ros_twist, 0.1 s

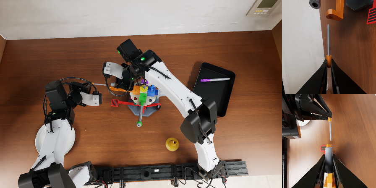R 359 116 190, 1 56 -83, 98 -16 -9, 19. L 375 243 167, 77 -36 -53, -53 9 -84, 10. Camera 30 31 903, 37 -2 -93, -5 -100 0

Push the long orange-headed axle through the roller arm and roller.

right_twist: {linear: {x: 0.003, y: 0.002, z: -0.008}, angular: {x: 0.00, y: 0.00, z: 0.00}}
right_gripper: {position: 0.000}
left_twist: {linear: {x: 0.000, y: 0.000, z: 0.000}, angular: {x: 0.00, y: 0.00, z: 0.00}}
left_gripper: {position: 0.000}
